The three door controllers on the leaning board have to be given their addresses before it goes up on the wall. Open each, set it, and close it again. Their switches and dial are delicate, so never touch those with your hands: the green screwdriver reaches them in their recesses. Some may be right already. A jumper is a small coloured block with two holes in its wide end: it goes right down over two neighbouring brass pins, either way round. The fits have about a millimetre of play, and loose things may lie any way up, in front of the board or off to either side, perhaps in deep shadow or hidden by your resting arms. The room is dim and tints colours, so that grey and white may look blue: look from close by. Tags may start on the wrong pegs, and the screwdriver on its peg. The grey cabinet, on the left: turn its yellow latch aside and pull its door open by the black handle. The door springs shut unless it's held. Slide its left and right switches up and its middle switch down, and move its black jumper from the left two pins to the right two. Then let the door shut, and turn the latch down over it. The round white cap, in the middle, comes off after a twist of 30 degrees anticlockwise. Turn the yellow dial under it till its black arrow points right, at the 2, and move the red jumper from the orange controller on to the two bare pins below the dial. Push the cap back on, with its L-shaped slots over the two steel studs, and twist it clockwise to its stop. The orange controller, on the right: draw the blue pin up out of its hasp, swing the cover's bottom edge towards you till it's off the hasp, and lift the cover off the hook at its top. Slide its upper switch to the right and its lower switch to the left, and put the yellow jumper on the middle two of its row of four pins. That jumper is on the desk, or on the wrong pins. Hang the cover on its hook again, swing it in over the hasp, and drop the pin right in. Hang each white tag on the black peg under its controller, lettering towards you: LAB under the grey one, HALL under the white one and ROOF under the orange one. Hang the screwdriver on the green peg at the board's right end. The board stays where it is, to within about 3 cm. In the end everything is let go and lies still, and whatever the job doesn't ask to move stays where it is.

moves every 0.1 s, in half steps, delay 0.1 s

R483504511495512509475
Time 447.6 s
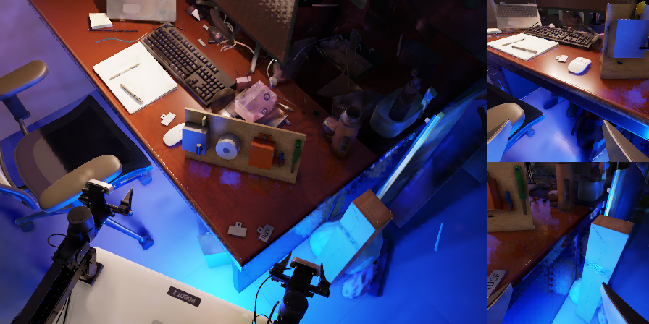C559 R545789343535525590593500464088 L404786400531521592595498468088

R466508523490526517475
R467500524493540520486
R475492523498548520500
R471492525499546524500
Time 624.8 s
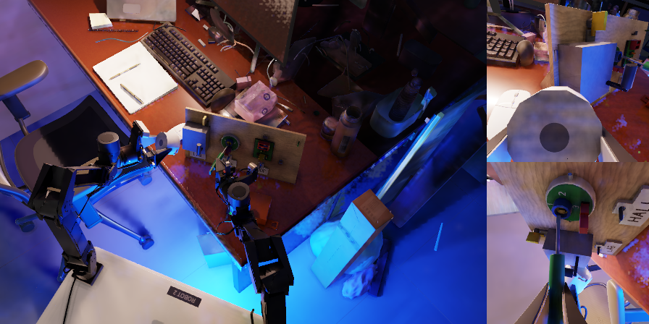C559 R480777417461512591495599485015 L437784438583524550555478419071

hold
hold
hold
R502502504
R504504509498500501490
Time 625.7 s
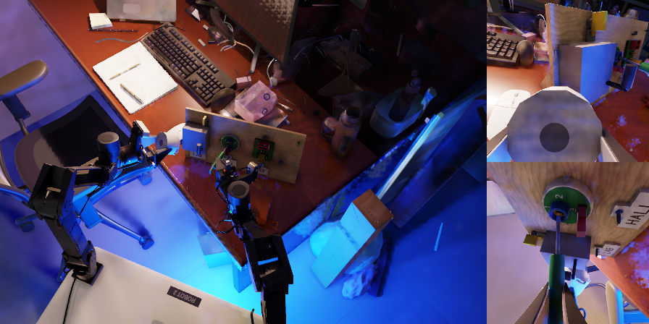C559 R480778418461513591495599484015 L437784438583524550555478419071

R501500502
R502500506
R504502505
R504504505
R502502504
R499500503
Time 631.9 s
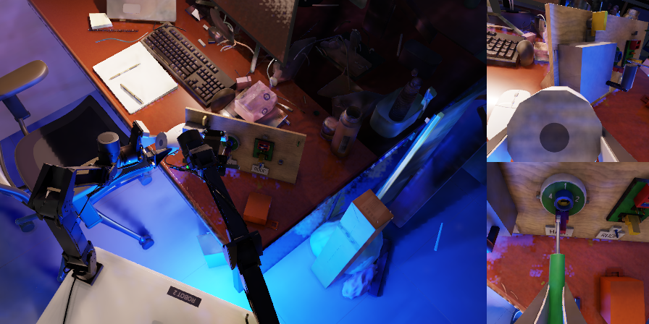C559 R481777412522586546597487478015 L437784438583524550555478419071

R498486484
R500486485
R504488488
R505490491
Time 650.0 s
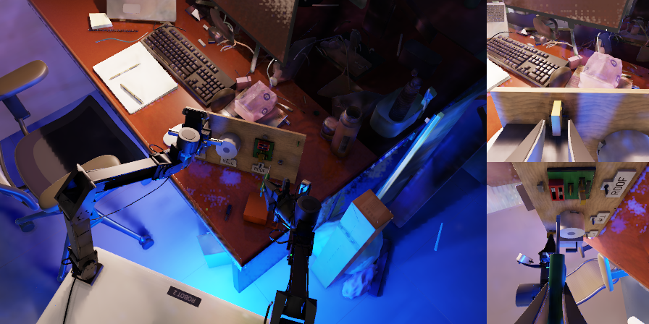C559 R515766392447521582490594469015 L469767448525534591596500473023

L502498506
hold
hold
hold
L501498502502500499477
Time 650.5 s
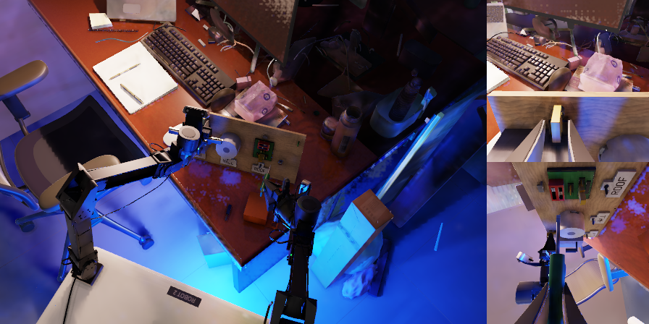C559 R515766392447521582490594469015 L469767448525534591596501473023

L500498500502500499477
L500498500502500499490
L500498500502500499494
L500498500502500499494
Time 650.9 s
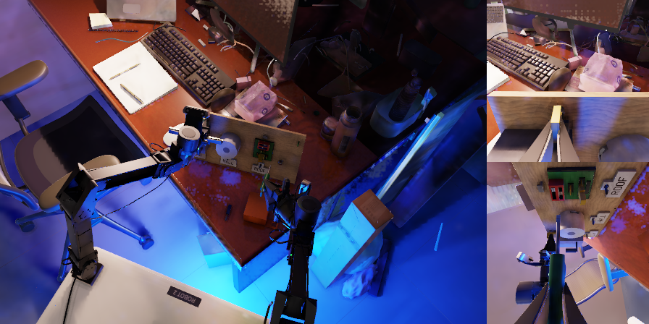C559 R515766392447521582490594469015 L469767448525533591596501473007

L500498500502500499494
hold
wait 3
L500498500489486461494
L500498500476472421494
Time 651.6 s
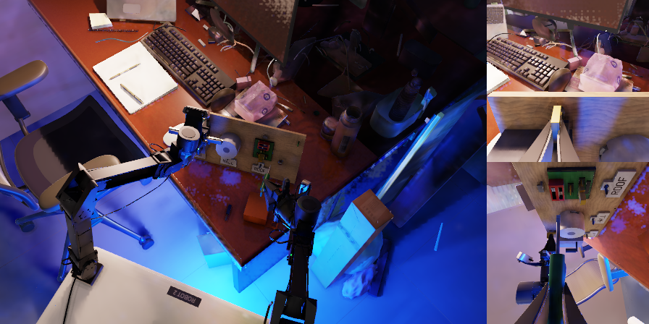C559 R515766392447521582490594469015 L469767448525533591597495475007

L500500500470464395494
L498500501468462390494
L498500501467460388494
L498500501467460388494
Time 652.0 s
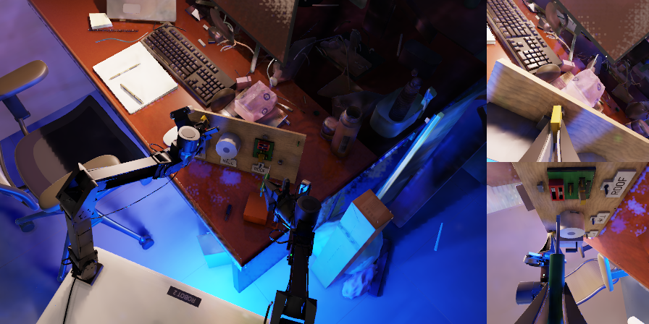C559 R515766392447521582490594469015 L470767448526533591576435502007

L496500502467460388494
L496502502467460388494
L496502500477474427494
L494504500489488468494
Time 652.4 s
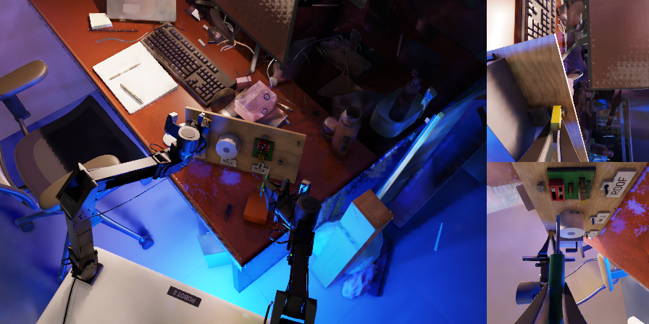C559 R515766392447521582490594469015 L470767448527533590521406528007

L494504500496496491494
L494504500
L494504500498498501522
L494504500498498501522
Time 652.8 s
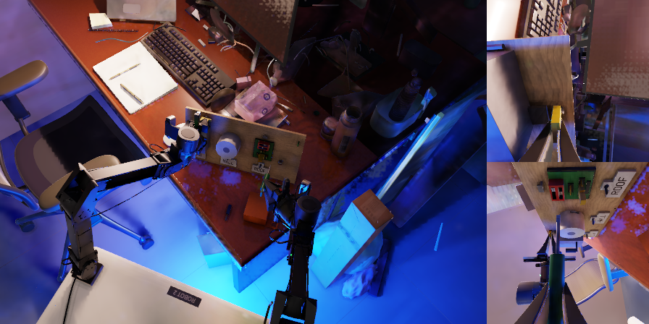C559 R515766392447521582490594469015 L470767448527533591516406529012

L494504500498498501517
L496504500
L496504500
L496504500
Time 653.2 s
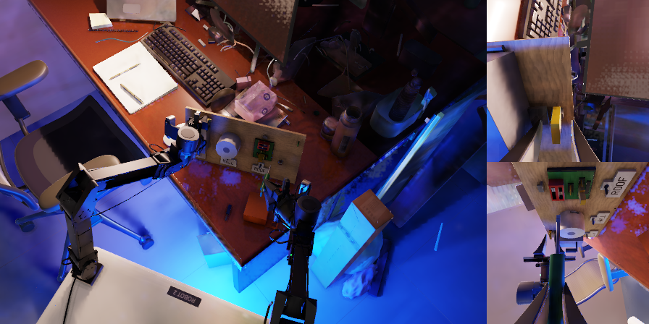C559 R515766392447521582490594469015 L470767449527532591516406529029

L496504500
L496504500
L496504500
L496504500
L496504500
L497504499
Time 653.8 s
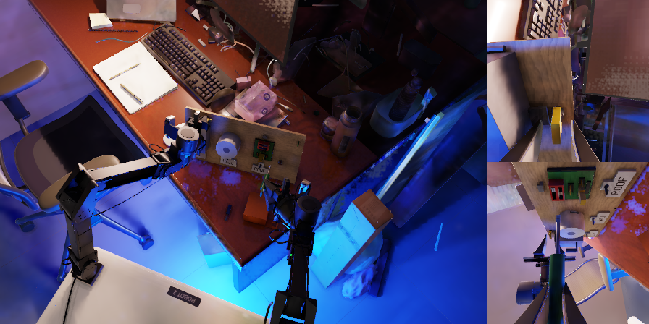C559 R515766392447521582490594469015 L469767449527533591516406529029

L497504499
L499504498
hold
L500504500
L500504500
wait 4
L493494473500504506500
L484484444503506512500
L485482441505506513500
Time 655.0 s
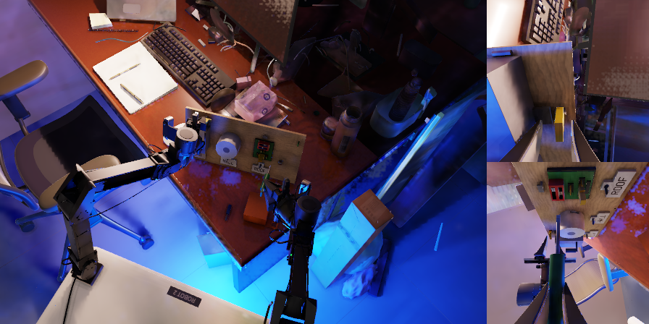C559 R515766392447521582490594469015 L467767444526535590520407530029

L495478457511512517500
L497480467515516526500
L499480470518520529500
L501480471519520531500
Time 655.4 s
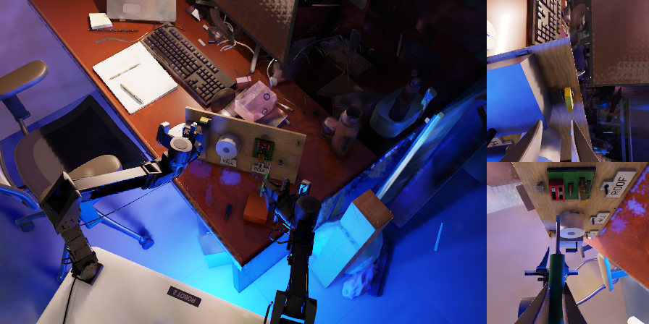C559 R515766392447521582490594469015 L465765437528534590537410522029

L502486473519522531500
L503488475519522531500
L504490477521522530500
L505490476521524530500
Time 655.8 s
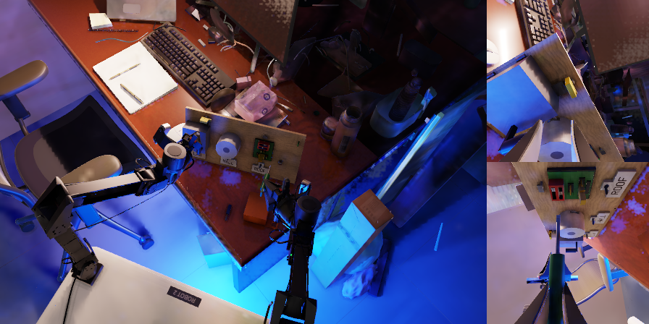C559 R515766392447521582490594469015 L463765432531532590557419509029

L506492478519524531500
L506494478519524531500
L508496477519522531500
L509496479519522531500
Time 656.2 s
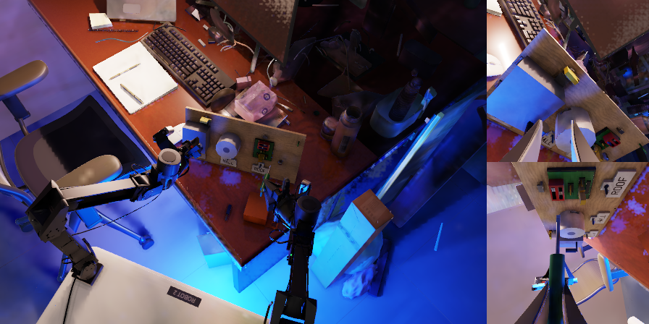C559 R515766392447521582490594469015 L462767429536531588574433493029

L507496480521524530500
L505498481521524530500
L508498482521524530500
L506500483519522531500
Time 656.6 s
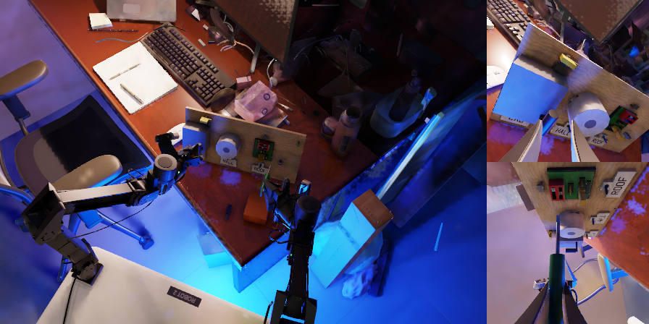C559 R515766392447521582490594469015 L462769425540531586585452477029

L507502484519522531500
L507504484519524531500
L510510487519524531500
L509512490520524528500
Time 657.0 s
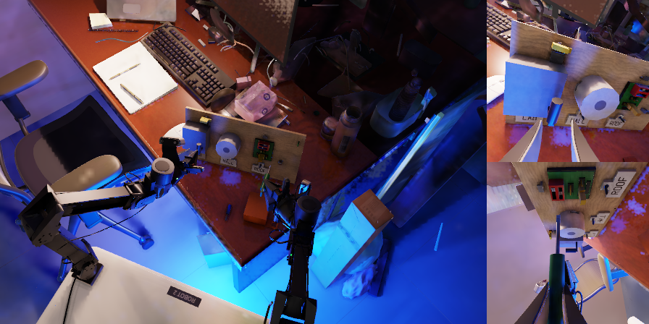C559 R515766392447521582490594469015 L462772422545533583589474463029

L509512496519520525500
L511512500515518522500
L512506508512512513500
L513500512508508503500
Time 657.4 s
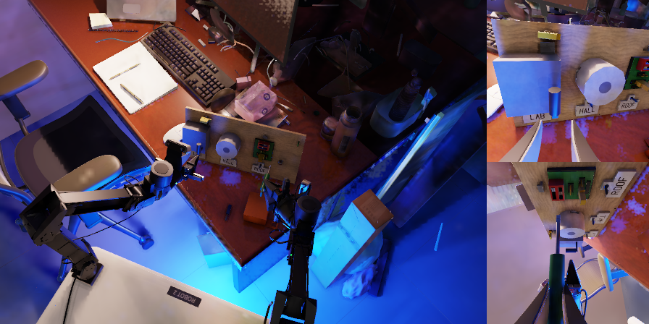C559 R515766392447521582490594469015 L462776422547534581588491453029

L512496514506506498500
L514492514506504498500
L514490514505504496500
L514490514505504496500
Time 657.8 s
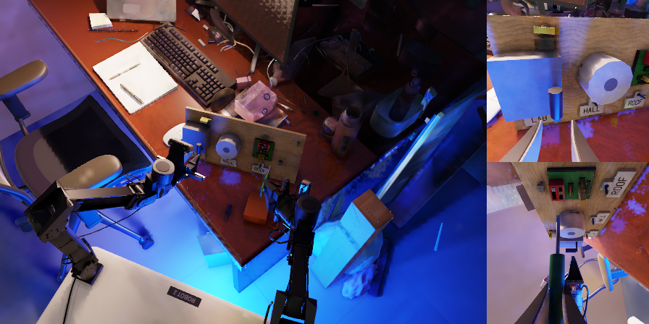C559 R515766392447521582490594469015 L463778425547534581587493452029

L512488508505504496500
L512486504505504496500
L512484502504504494500
L511484500504504494500
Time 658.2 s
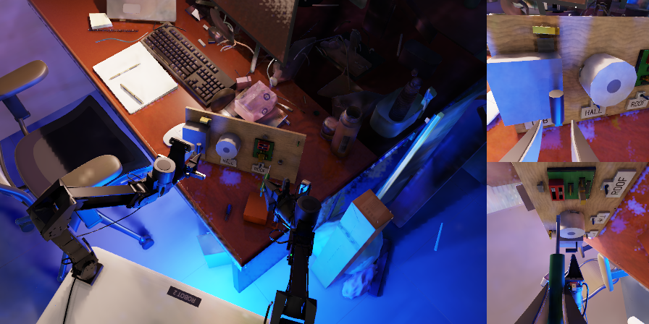C559 R515766392447521582490594469015 L463779426547534581587494452029

L509486501504504494500
L509486501504502494500
L509486501504502494500
L509486501504502494500
L509486501504502494500
L509486501504502494500
L509488501504502494500
L509488501504502494500
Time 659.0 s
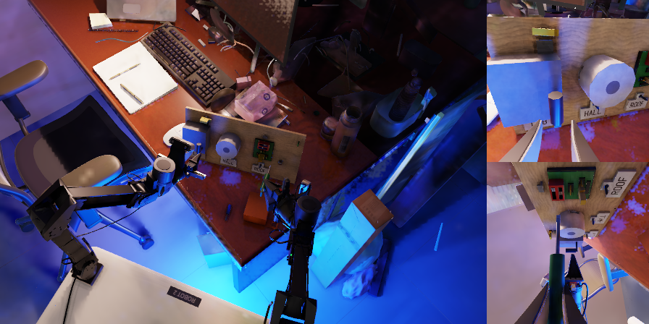C559 R515766392447521582490594469015 L463778426548533581587493451029

L506490500
L504492500
L504494500
L506494500
L506494498
L506494500
L506494500
L506494500
L506492498
L506492498
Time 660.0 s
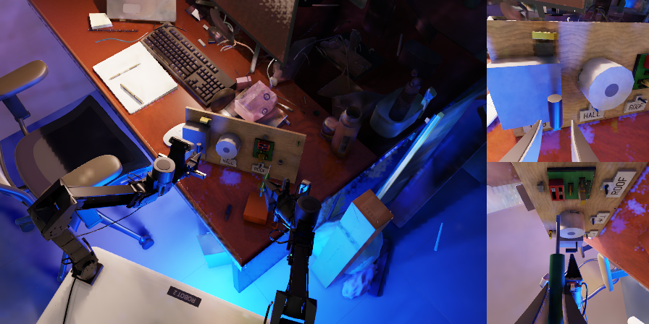C559 R515766392447521582490594469015 L464777426548532581587493451029

L504494498
L504494498
L508494503
L511492506
L513496512
L511498515
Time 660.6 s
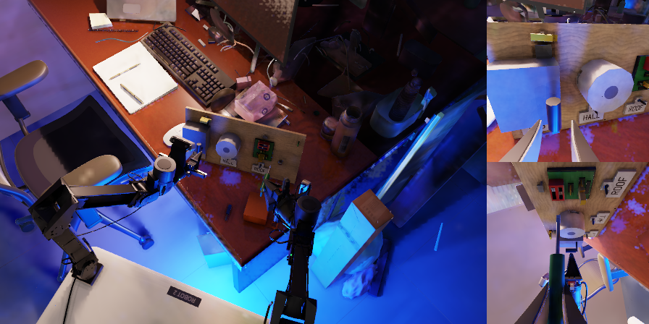C559 R515766392447521582490594469015 L465777427548532582587493451029

L508500514
L508496514
L510496513
L509498516
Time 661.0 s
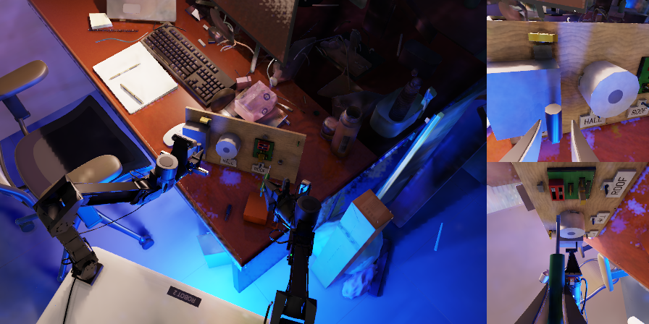C559 R515766392447521582490594469015 L466779430548533581587492451029

L507496512
L507494506
L507492501
L504494500
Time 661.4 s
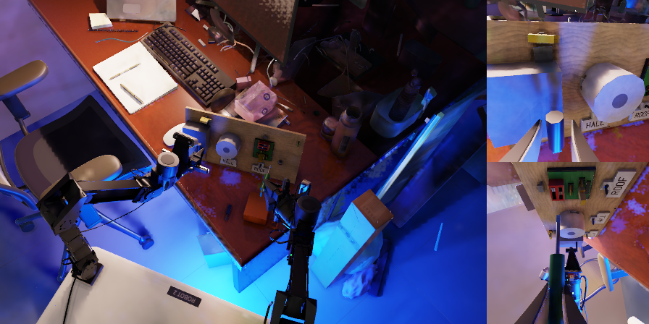C559 R515766392447521582490594469015 L466779431548532581587492452029

L504494500
L504492500
L504494500
L504494500
L504494500
L504494500
L504494500
L504494500
L504494500
L503494501
L503496501
hold
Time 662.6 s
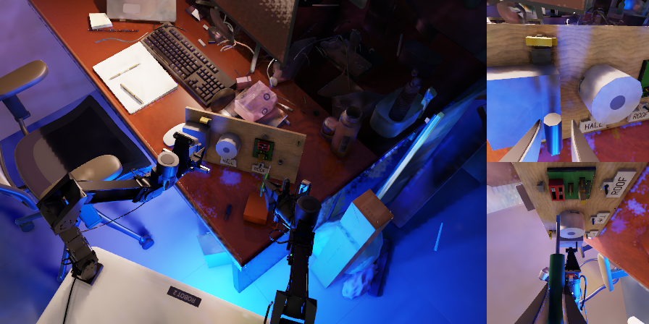C559 R515766392447521582490594469015 L466778431549532581587492451029

hold
hold
L500500500501502502472
L500500500501502502472
L501500497500502500485
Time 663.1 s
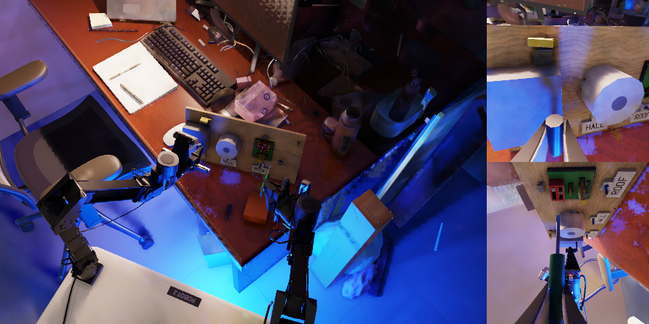C559 R515766392447521582490594469015 L466778432549532581587493451015

L503500497500502500487
L503500497500502500487
L503500497500502500487
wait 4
L474496489498514496490
L447492481497526493490
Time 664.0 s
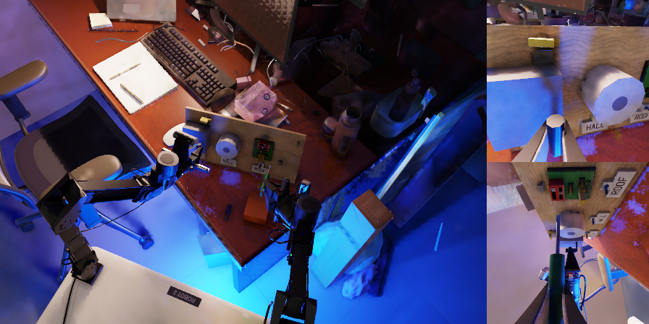C559 R515766392447521582490594469015 L465778431551531580585492449015

L458496482498522494490
L454498493498522494490
L438496497499526492490
L453498495498520494490
